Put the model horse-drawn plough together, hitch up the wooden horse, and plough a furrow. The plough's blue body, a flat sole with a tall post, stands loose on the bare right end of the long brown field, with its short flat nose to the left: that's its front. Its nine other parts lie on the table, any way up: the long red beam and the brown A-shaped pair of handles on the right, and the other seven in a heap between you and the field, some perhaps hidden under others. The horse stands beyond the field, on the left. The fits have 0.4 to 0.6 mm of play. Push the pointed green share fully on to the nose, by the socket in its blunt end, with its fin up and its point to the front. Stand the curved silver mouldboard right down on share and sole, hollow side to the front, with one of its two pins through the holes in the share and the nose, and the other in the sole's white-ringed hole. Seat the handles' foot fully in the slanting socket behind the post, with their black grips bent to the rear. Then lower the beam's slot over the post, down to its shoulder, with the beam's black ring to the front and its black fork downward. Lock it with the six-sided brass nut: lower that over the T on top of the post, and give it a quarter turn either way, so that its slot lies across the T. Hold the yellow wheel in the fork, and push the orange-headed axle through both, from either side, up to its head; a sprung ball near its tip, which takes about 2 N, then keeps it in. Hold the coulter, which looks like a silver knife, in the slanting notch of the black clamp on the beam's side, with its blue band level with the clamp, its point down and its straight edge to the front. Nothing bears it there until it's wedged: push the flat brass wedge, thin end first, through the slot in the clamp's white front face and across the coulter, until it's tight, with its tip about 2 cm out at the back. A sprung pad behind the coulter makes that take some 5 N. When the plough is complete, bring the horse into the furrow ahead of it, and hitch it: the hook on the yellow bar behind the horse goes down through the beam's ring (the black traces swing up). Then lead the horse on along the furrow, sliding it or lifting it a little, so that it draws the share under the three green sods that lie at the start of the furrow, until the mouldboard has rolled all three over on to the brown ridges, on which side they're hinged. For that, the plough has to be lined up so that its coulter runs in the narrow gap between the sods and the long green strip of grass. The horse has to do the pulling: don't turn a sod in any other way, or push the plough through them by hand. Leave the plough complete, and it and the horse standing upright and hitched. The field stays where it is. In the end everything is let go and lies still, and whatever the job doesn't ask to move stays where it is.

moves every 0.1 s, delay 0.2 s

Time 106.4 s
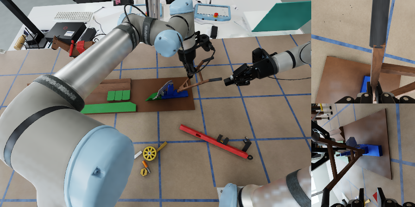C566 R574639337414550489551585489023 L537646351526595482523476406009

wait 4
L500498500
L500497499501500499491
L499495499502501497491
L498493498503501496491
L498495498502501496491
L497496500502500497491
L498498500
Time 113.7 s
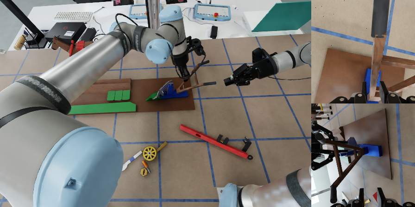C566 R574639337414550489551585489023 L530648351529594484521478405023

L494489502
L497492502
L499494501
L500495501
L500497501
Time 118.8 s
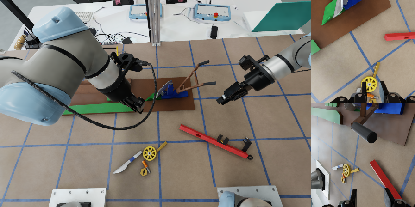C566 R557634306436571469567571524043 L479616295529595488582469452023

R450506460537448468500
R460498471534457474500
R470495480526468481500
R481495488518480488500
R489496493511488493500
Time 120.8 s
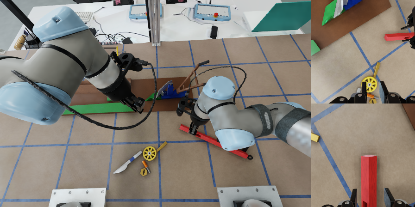C566 R536665290496599489544512589043 L479616295529595488582469452023

R501503500
R501502500
hold
hold
hold
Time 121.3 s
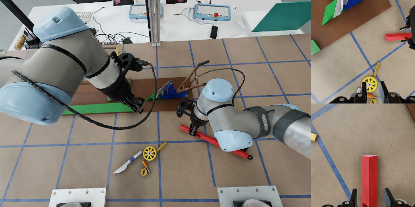C566 R536667289496599488544512589043 L479616295529595488582469452023

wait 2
R499503500
R499506500
R499509499
R499511499
R499512498
R499511498
R499510498
R499509498
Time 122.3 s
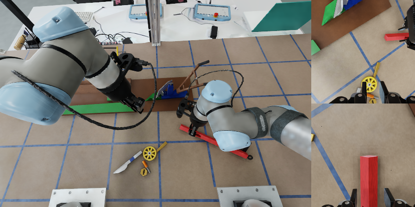C566 R536670289496599488544512589043 L479616295529595488582469452023

R499507499
R499507499
R499506499
R499506499
R499506499
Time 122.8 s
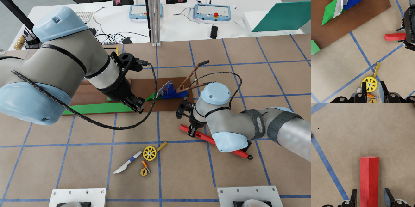C566 R536672289496599488544512589043 L479616295529595488582469452023

R499506499
R499505499
R499505499
R499505499
R499505499
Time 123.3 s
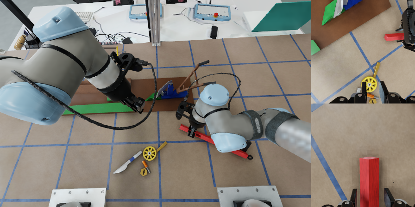C566 R536674289496599488544512589043 L479616295529595488582469452023

R499505499
R499504499
R499504499
R499504498
R500504498
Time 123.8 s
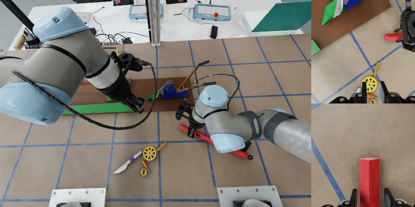C566 R535675289496599488544512589043 L479616295529595488582469452023

R500504499
R500503499
R500502499
hold
hold
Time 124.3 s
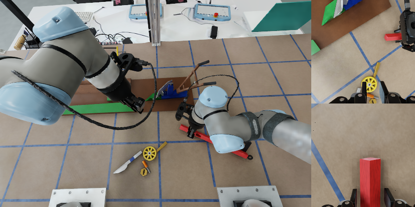C566 R535676288496599488544512589043 L479616295529595488582469452023

hold
R499501500499500500460
R499500500499500500460
R499500500499500500460
hold
R500499501500500500469
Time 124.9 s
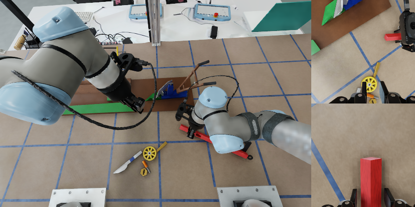C566 R535677288496599488544513589037 L479616295529595488582469452023

R500499501500500500470
R500500501501500500470
R500500500501500500470
hold
hold
hold
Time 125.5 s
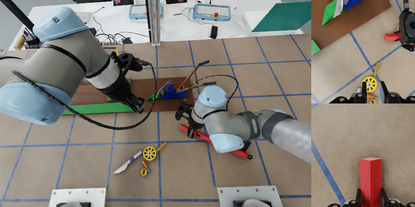C566 R535677288496599488544513589030 L479616295529595488582469452023

hold
R501486500
R500472500
R494455504498503501490
R488442509498506501490
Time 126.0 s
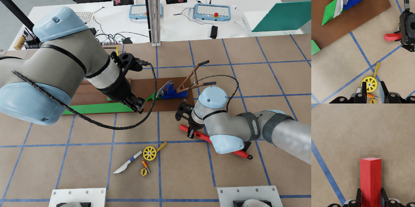C566 R535676288496599488544513589030 L479616295529595488582469452023

R478436515496511502490
R470434520495514502490
R464433524494517503490
R460434526494519503490
R468449520495515502490
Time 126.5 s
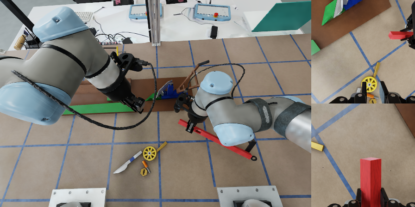C566 R531660291494599486550515585030 L479616295529595488582469452023

R478465514497510502490
R487480508498506501490
R493490504
R497496502
R498498501
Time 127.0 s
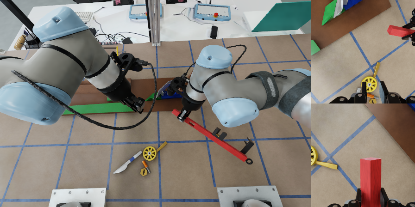C566 R523646296490598483561520577030 L479616295529595488582469452023

hold
hold
hold
hold
hold
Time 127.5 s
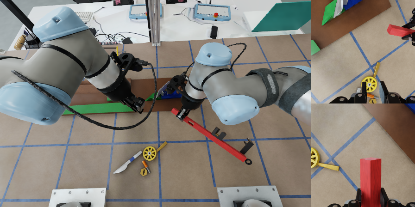C566 R522645297489598482562521576030 L479616295529595488582469452023

hold
R499501500500503501490
R498502501500508501490
R496502501499514502490
R494502502498521503490
R492502503497527504490
R490502503496532505490
R488502504495536506490
R487501505494540507490
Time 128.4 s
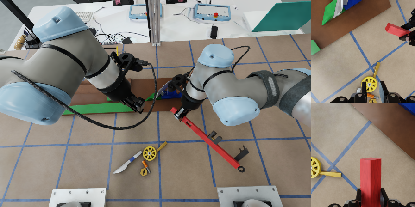C566 R520646297484597483572523565030 L479616295529595488582469452023

R486500505492543508490
R485499506491546508490
R485498506489547509490
R485497506488548510490
R486495507486548510490
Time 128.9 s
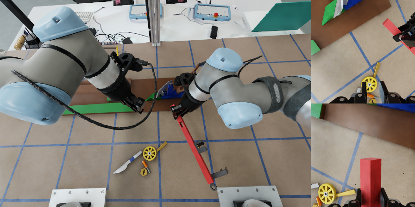C566 R516647299471595486590532528030 L479616295529595488582469452023

R486494507485547511490
R487493507484545511490
R488492507484543511490
R489491506484540511490
R490491506484537511490
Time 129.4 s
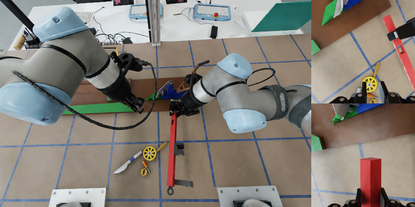C566 R512646301455589491588542478030 L479616295529595488582469452023

R491491505485534510490
R492491505486530509490
R494492504487525508490
R495493503490520507490
R497495502492514505490
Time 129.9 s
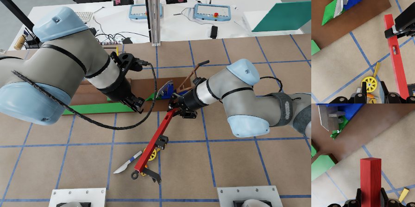C566 R509644302445583496570544444030 L479616295529595488582469452023

R498496502495509503490
R499497501497505502490
R500498501499503501490
hold
hold
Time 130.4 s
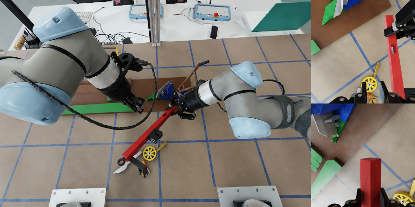C566 R508642303440580498557542429030 L479616295529595488582469452023

L521508503
L561524504
L583533503
L574529501
L555521499
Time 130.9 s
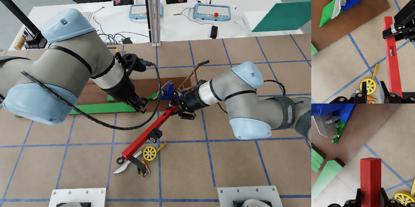C566 R508642303439579499556542428030 L481617295529595488582469452023

L532513499
L517506499
L508503500
L504501500
L502501500
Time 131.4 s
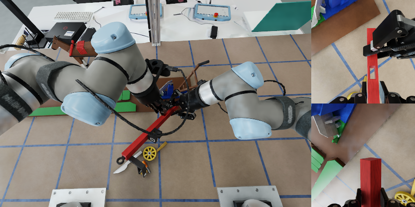C566 R508642303439579499556542428030 L499624296529595488582469452023

hold
hold
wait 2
L500503499501500500508
L501507499501500500508
L502510498501500500508
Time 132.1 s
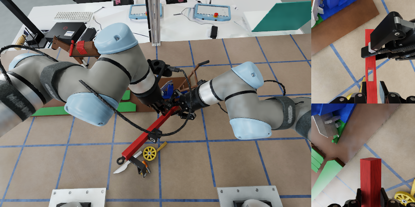C566 R508642303439579499556542428030 L500625296529595488582469452023

L503512498501500500508
L503513497
L503513497
L503513497
L502511498
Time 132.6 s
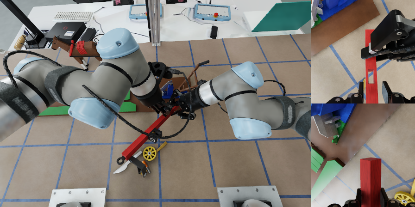C566 R508642303439579499556542428030 L501627296529595489582469452031

L502510498
L502509498
L502508498
L502508498
L502508498
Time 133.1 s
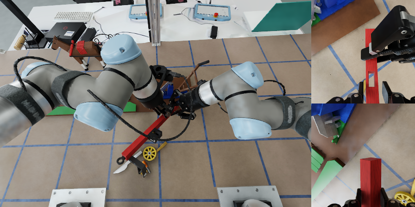C566 R508642303439579499556542428030 L502630295529595489582469452031

L501507499
L501507499
L501506499
L501506499
L501506498
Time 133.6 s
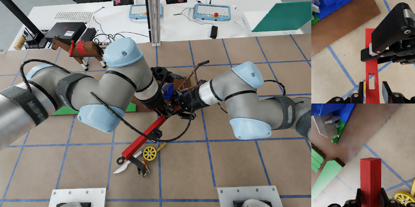C566 R508642303439579499556542428030 L502632295529595489582469452031

L501506498
L501505498
L501505498
L501505499
L501505499
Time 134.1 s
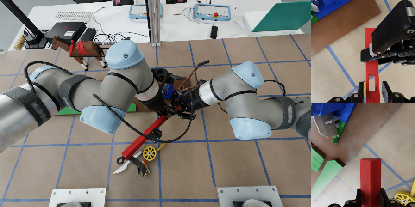C566 R508642303439579499556542428030 L503633295529595489582469452031

L501506499
L500505499
L500504498
L500503498
L500503498
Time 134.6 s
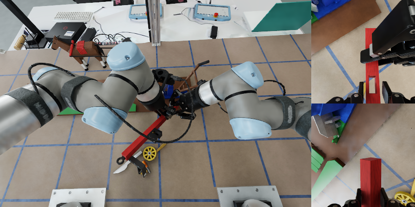C566 R508642303439579499556542428030 L503634295529595489582469452031

L500502499
L500502499
hold
L500501499500500500469
L500501500500500500469
L500500500500500500469
hold
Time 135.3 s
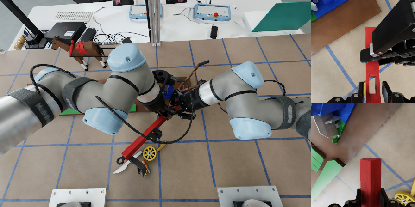C566 R508642303439579499556542428030 L503635295529595489582470452031

L500499500500500500479
L500499500500500500479
L500499500500500500479
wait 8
R500500500500500500514
R500500500500500500514
R500500500500500500514
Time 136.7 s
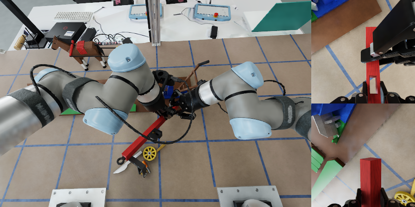C566 R508642303439579499556542428030 L503635295529595489582470452021

R500500500500500500514
R500500500500500500513
hold
hold
hold
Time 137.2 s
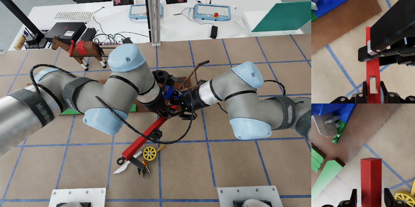C566 R508642303439579499556542428043 L503635294529595489582470452021

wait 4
R512485502503500500500
R525470504506500500500
R532464509514499500500
R536462513520499500500
R535465515526499501500
R534467517529499501500
R534469518531499501500
R533469519532499501500
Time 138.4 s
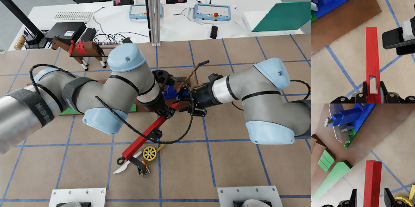C566 R516632306439578511556553436043 L503635295529595489582470452021

R533470519532499501500
R533470519532499501500
R525477514525499501500
R518484509517499500500
R510491505510499500500
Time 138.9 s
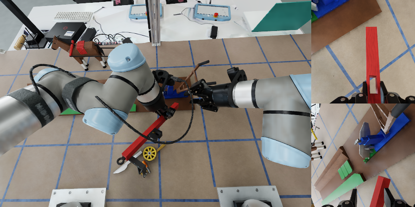C566 R526623312438570535556571457043 L503635295529595489582470452021

R505495502505500500500
R502497501
hold
hold
hold
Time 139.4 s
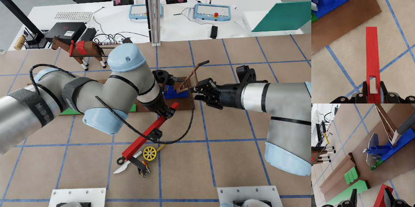C566 R530620314437566542556576466043 L503635295529595489582470452021

L500488517
L499475535
L499463552
L497456563
L498464551
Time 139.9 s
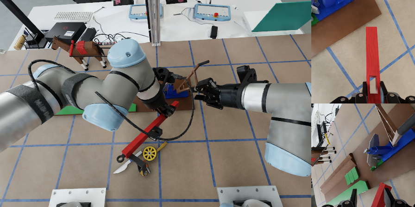C566 R530620314437565543556576466043 L503632298529595489582470452021

L498475537
L498485521
L499493511
L499497506
L499499503
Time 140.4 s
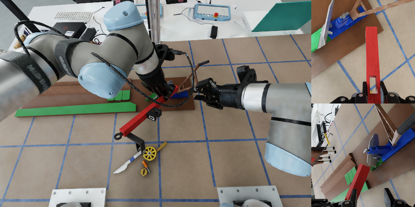C566 R530620313437565542556576466043 L503623311529595489582470452021

L499500502
hold
hold
L501501501500501500490
L503504506502505498490
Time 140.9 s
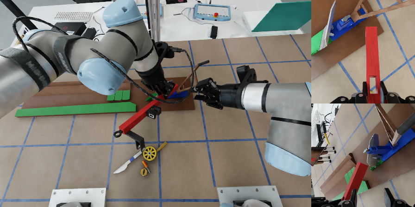C566 R530620314437565542556576466043 L502622312529595489582470452021

L505507513505510496490
L508511522509517494490
L511516530512523491490
L513520537516529490490
L515523542519534488490
L516525545522537488490
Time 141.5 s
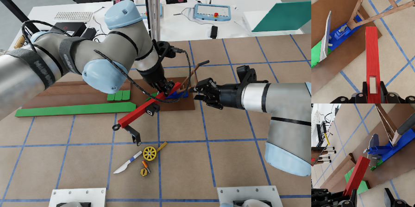C566 R530620314437565542556576466043 L504625317532594491574469440021

L515526547524539488490
L514526546525539489490
L513526544525537490490
L511524541524535491490
L510521536522531492490
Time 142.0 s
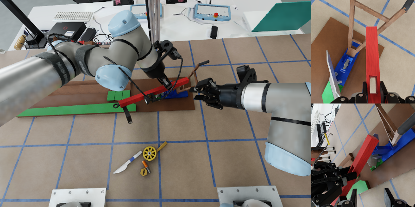C566 R530620314437565542556576466043 L508632330542591498542479412021

L508517529519526494490
L506513521514519496490
L503508513509512497490
L502505507505507498490
L501502504503503499490
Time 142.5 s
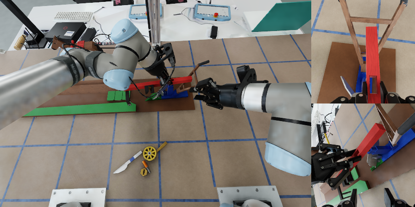C566 R530620314437565542556576466043 L511638340549587503512497401021

L501501502
hold
hold
hold
hold
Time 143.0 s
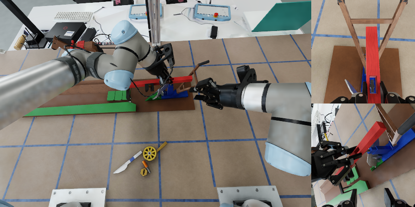C566 R530620314437565542556576466043 L511639342550587504508500400021

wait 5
L500501499
L499503499500501501490
L499506500
L499509500
L499511500
L499513500
L500513500
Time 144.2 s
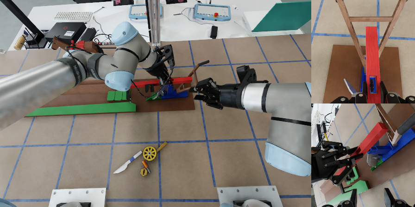C566 R530620314437565542556576466043 L511641342549587504508500400021

L500513500
L500511501
L500508501
L500507501
L500505500
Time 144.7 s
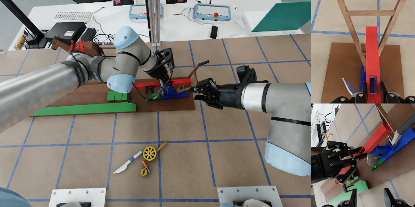C566 R530620314437565542556576466043 L511644342549587504508500400021

L499505500
L499504500
L499504500
L500505501
L499507500
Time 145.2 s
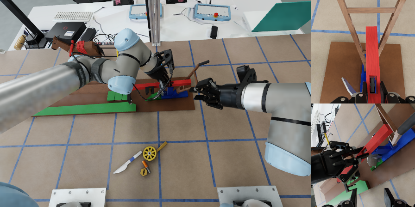C566 R530620314437565542556576466043 L511646342549587504508500400021

L499508500
L499509500
L499507501
L499506501
L499506501
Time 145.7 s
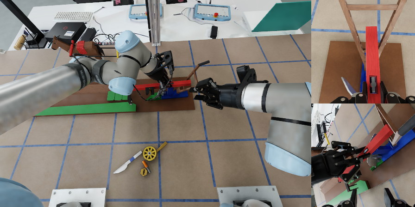C566 R530620314437565542556576466043 L511647341549587504508500400021

L499505500
L499504500
L499504500
L499504501
L499505501
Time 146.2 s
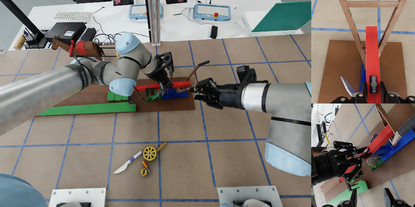C566 R530620314437565542556576466043 L511649341549587504507501400021

L499505501
L499504501
L499504501
L499505500
L498505500499500501490
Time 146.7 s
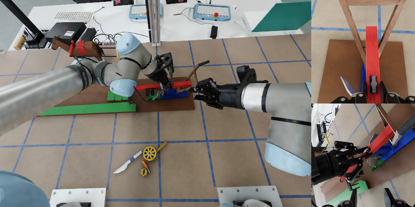C566 R530620314437565542556576466043 L511650342549587504507501400021

L498506500
L498505500
L498505500
L498504500
L498504500
L498503500
L498503500
L498503500
L498502500
L499502501
L499502501
L499502501500499501540
L499502501500499501540
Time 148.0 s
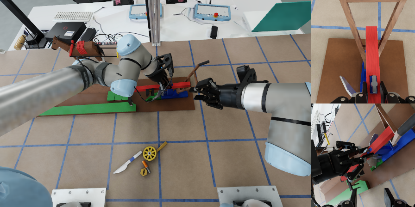C566 R530620314437565542556576466043 L511651342549587504507500400021

L499502500500499501540
L499502500500500501540
L499500500500500500540
L500500500500500500535
L500500500500500500521
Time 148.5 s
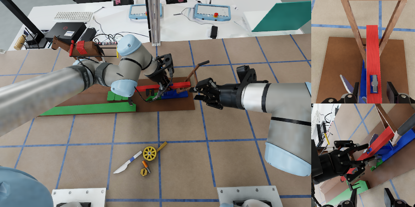C566 R530620314437565542556576466043 L511651342548588504508500400052

L500500500500500500519
L500500500500500500511
hold
hold
hold
